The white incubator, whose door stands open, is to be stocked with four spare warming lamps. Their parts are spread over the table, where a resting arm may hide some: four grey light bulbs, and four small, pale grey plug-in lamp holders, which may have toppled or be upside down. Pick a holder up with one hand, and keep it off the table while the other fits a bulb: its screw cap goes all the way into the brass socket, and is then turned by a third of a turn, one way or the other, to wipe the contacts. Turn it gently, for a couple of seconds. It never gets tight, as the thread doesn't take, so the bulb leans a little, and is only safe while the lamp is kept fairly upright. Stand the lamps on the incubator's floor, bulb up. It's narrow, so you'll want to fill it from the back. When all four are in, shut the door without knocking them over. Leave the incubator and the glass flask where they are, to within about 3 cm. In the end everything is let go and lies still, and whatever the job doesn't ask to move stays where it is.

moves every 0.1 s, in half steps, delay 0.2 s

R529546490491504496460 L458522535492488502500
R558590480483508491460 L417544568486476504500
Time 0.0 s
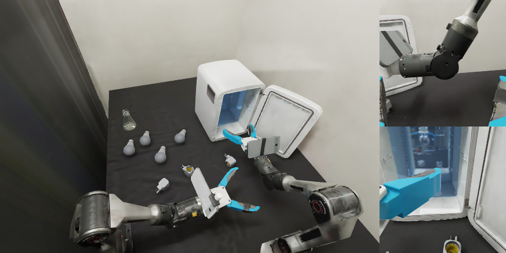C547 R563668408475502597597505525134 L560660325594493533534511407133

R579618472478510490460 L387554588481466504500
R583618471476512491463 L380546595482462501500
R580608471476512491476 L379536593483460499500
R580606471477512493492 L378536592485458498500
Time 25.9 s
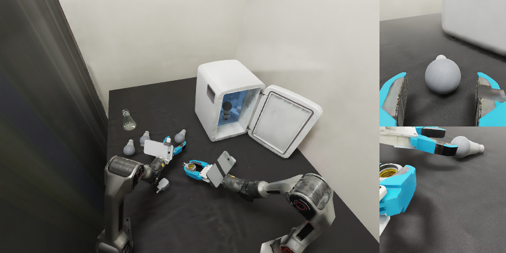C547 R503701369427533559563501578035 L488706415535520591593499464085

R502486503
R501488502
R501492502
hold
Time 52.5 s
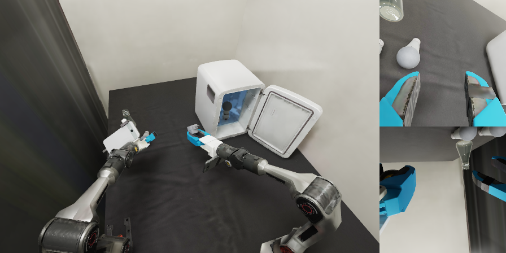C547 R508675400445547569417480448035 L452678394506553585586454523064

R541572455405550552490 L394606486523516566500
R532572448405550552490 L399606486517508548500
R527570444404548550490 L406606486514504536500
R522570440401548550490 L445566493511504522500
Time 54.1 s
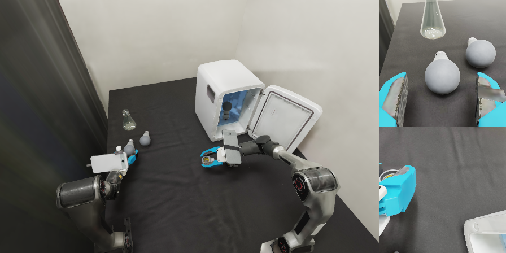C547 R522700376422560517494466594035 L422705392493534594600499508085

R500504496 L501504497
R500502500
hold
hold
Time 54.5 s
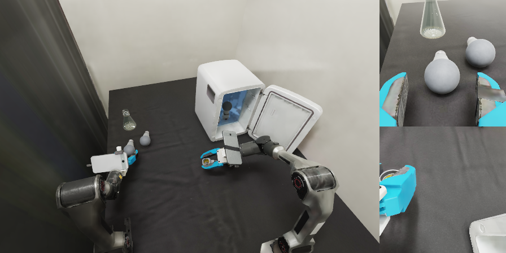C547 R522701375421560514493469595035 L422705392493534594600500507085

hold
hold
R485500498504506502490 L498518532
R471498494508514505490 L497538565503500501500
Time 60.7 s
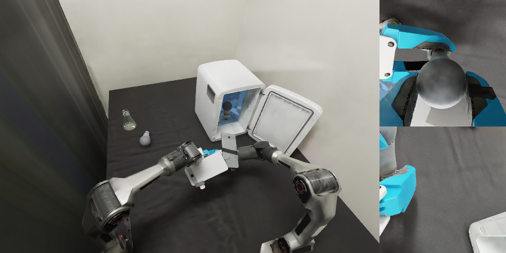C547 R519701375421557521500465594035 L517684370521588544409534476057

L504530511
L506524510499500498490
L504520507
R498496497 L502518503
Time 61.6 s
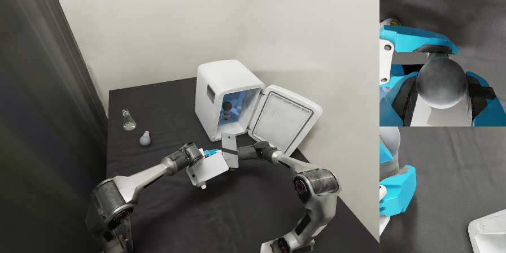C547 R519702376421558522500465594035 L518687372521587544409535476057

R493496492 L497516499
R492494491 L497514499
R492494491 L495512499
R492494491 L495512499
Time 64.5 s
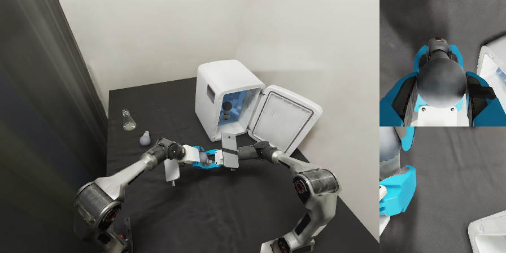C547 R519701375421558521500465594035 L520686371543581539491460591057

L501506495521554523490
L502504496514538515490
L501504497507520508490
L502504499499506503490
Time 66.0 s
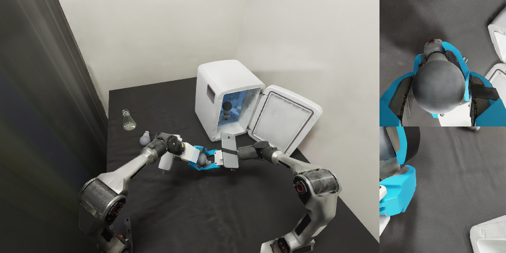C547 R517699372419556518497466594035 L520687371544583534529451582075

R529526536502512492490 L488456491
R527524533502510492490 L476432484
R522522524501508495490 L467414476503500498500
R512518512 L464402470
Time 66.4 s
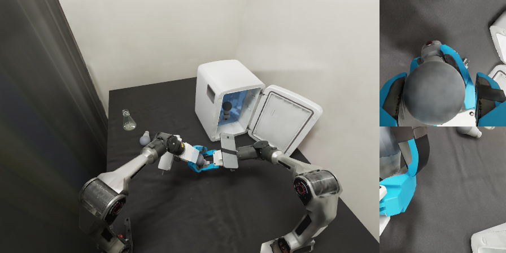C547 R516698372419555518498465594035 L519686370543584533529452583085

R507512503 L476432472
R503508498 L491464477500502500500
R513482525494520501490 L498482485
R525458553489542502490 L499484487
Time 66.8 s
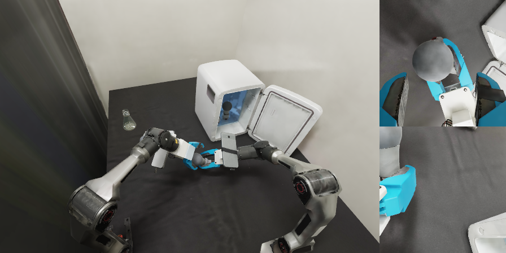C547 R518700375421557521500465594035 L515677368544583534529451582085

R541448569483560503490 L500482488
R548442572482568506490 L500482488
R554450568484568508490 L501482490
R561458564485568509490 L500482493
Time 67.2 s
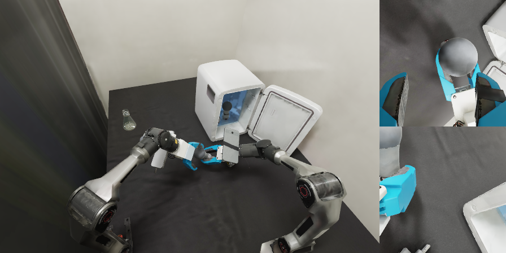C547 R524697383427559535522472594035 L514677367544583534529451582085

R574468561487568510490 L500484496
R584474559489568509490 L501488497
R597480561494570510490 L502494499
R606480565497570511490
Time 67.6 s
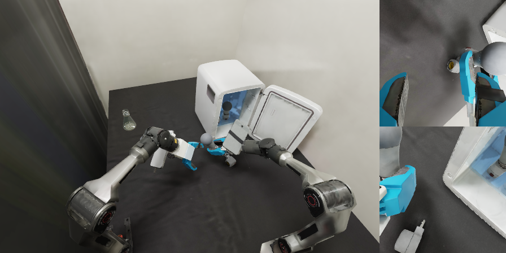C547 R534692393442561554557482580035 L514675366544583534529451582085

R616482566504570511490
R623482566509570511490
R631484566516568511490
R634484569521564511490
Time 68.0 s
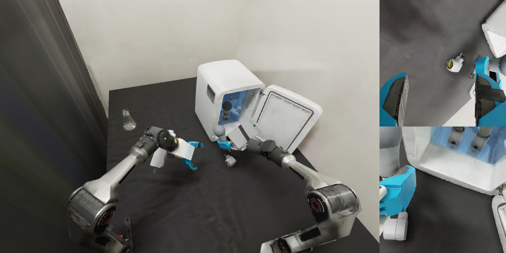C547 R551691404464560571584487553035 L514675366544583534529451582085

R626488560521556508490
R593490547522538510490
R590494546531534512490
R553510538537518522490
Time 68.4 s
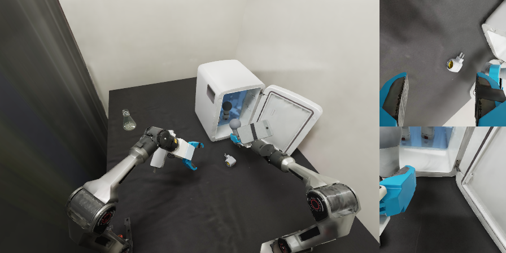C547 R570690413488552584597489521035 L514675366544583534529451582085

R524524532539504530490
R495512519529496525490
R480492510519492517490
R486472508513496506490
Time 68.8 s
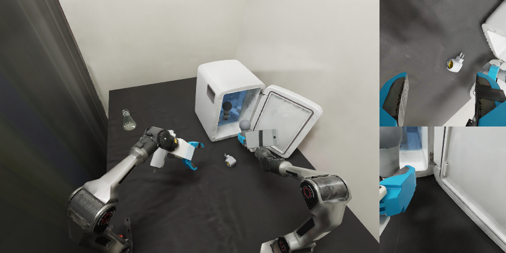C547 R581697418494539592600496508035 L514675366544583534529451582085

R493468509512498504490
R496476505508500502490
R496478505508500502490
R498484504505500501490
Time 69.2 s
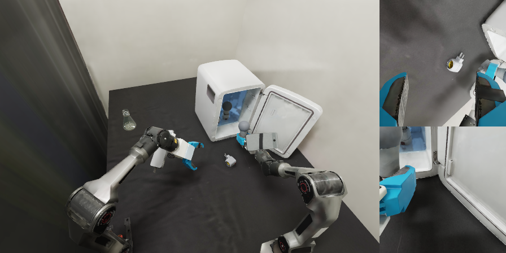C547 R580697419491535593600500510035 L514675366544583534529451582085

R497488502
R497494499
R497494499
R497496499
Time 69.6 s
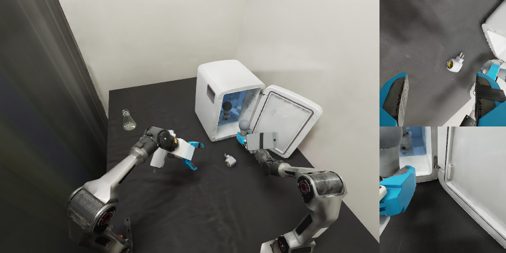C547 R579695420491533594600500510035 L514675366544583534529451582085

R497496499
R497496499
R500496500
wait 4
R493502539
R485504576
R480506603500498500490
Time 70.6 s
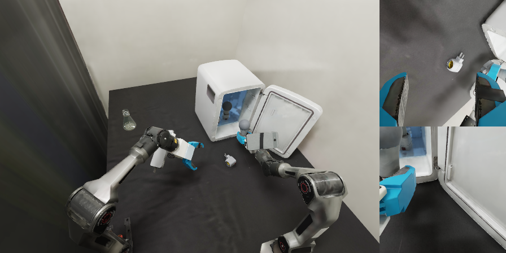C547 R579695420491533594600500510035 L514675366544583534529451582085

R479516608
R479522606
R478526604496496498490
R482530590
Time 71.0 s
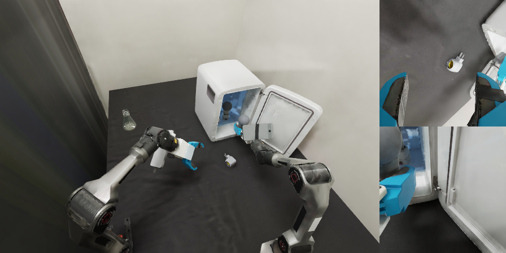C547 R577693436491530595600501510035 L514675366544583534529451582085

R485536576
R490550541493498497490
R495560515493498497490
R497542502
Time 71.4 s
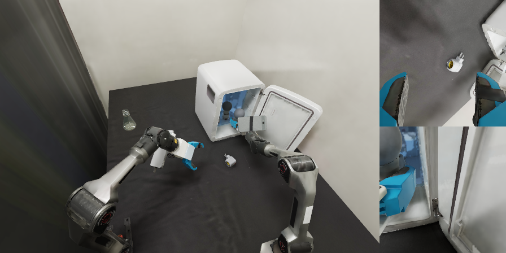C547 R574696451490530595599501510035 L514675366544583534529451582085

R498516504499500498490
R498506504501498497518
R498506504499498498518
R498506504499498498515
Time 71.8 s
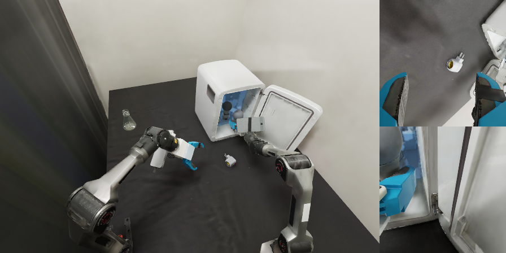C547 R574701452490532594599501510036 L514675366544583534529451582085

R497510502
R495510503
R495510503
R497510502
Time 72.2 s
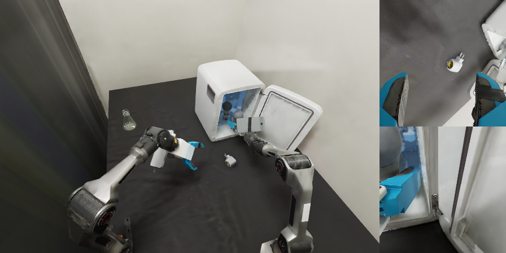C547 R574700452490532594599501510052 L514675366544583534529451582085

R505508469
R513502436
R517494408497502499500
R522476401
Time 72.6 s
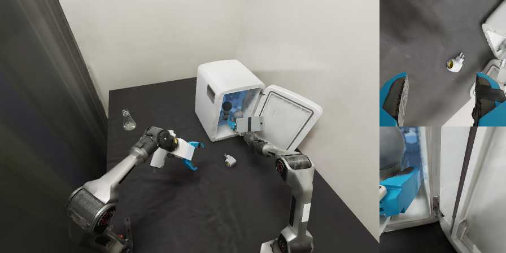C547 R574701450489532594599500512052 L514675366544583534529451582085

R525464390
R528464379502504499500
R517476369487500487500
R504488362473496474500
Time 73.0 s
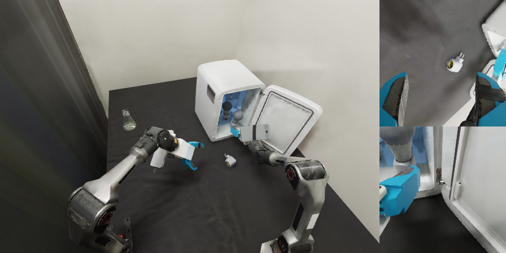C547 R576698432489534593599500512052 L514675366544583534529451582085

R476492365461482470500
R453498367454470469500
R465522374452468475512
R476524405465470484512
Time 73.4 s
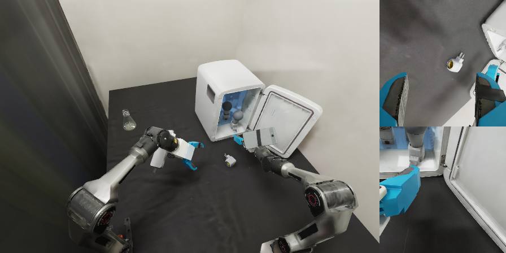C547 R575693412489547588598490517052 L514675366544583534529451582085

R476536398462462488506
R459558380456446501500
R445576361451434511500
R451554399466450513500
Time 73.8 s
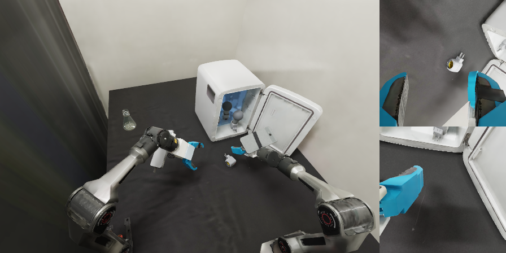C547 R571697395480567572592487538064 L514675366544583534529451582085

R464528444481472511500
R482512478492490507500
R493506492496496505500
R496504493
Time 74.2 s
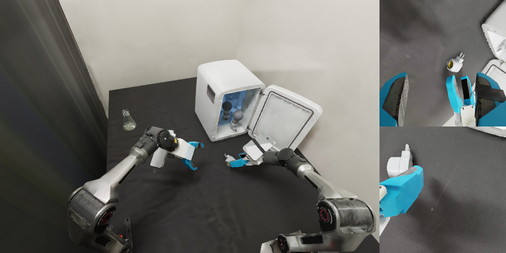C547 R565704381462576553580498560064 L514675366544583534529451582085

R495506491
R494504494
R495502496
hold
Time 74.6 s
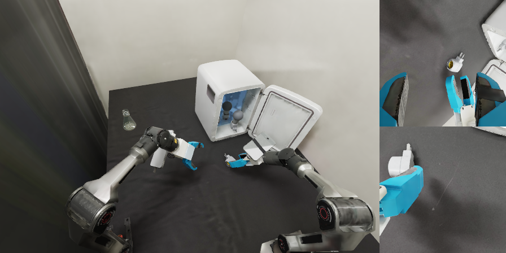C547 R565704380461576552580500561064 L514675366544583534529451582085

hold
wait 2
R484532516500498500500 L467526534532514514500
R468566533500496500500 L434552569564530529500
R467568543 L407570590587542544500
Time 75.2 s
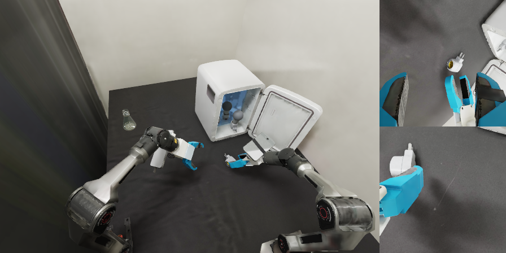C547 R564705380460576551579501561064 L514675366544583535530450581085

R471554545505498497500 L395572598595544553500
R486526527 L389566592591540560500
R497508514503500498500 L388560586590538565500
R500502504501500497460 L385548573582532567500
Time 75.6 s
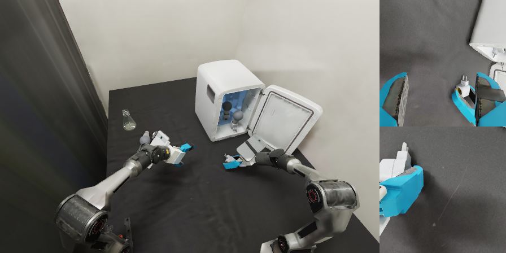C547 R559715385458576549578502562064 L500687378537572559558432545085

R502504499501500497460 L419526548556520548500
R503502501501500497460 L413526545555516553500
R502504499501500497460 L391526544558510558500
R501502497499500498460 L366528541565510570500
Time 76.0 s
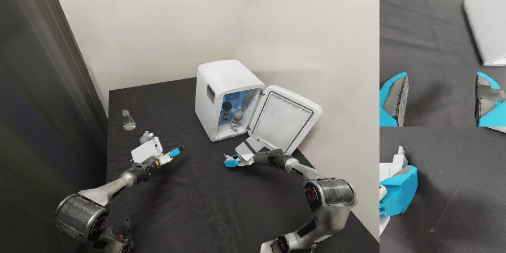C547 R559716386458576550578501563040 L484694388529553580584445506085

R502502499501500497460 L357518530562506577500
L357506522561504578500
L409492515542502554500
R503502498 L461482509524502528500
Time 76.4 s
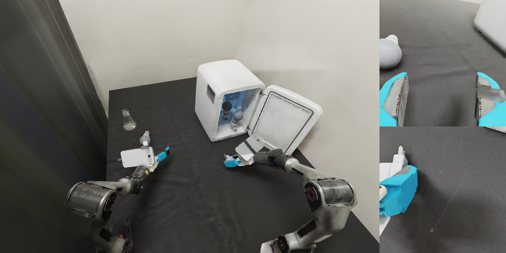C547 R559716386458576550578501563040 L462699395516533593598481490085

R508456498 L498488504510504508500
R514410496503502501490
R534402487501482497490 L502504499
R551416472495462496490 L499506498
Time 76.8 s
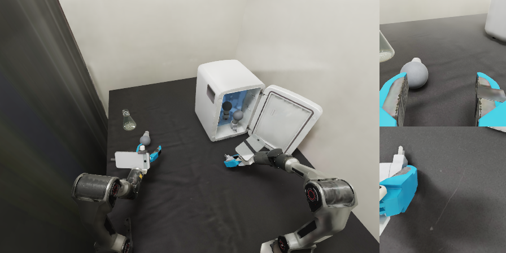C547 R560714386460577550578500562040 L454697397512522597599499488085

R557470466497446499490 L498506497
R550510463502440503490 L499504498
R516562467501456506490 L501504497
R487586478500474507490 L500504496
